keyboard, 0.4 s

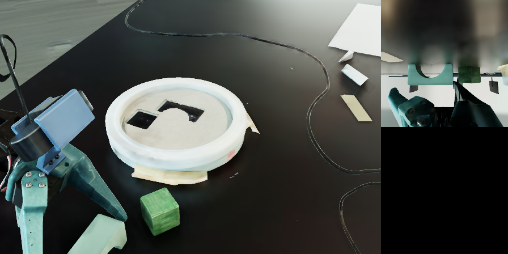R -76 274 219, 82 45 -34, 39 0 92, 79. Camera 306, 0 60 80, 100 1 0

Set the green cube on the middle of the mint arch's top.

> d7 r15 w8 q7 j17 x8
